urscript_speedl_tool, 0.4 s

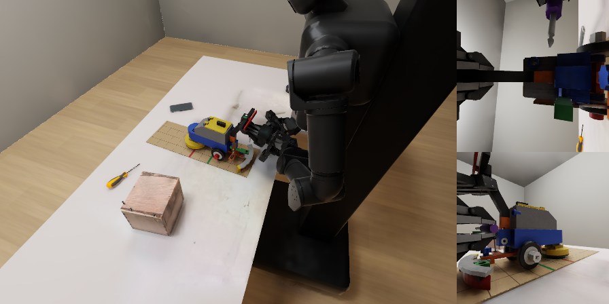R 120 744 817, -93 -5 -36, -5 100 -3, 15. L 59 630 750, -87 -25 43, -44 0 -90, 18. Camera 851, 0 73 68, 100 0 0

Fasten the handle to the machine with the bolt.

speedl(in_tool([0.000, 0.000, 0.000, 0.00, 0.00, 0.00]), a=5) # right
rq_move(255) # right
speedl(in_tool([0.021, -0.002, -0.005, 0.00, 0.03, 0.01]), a=5) # left
rq_move(221) # left
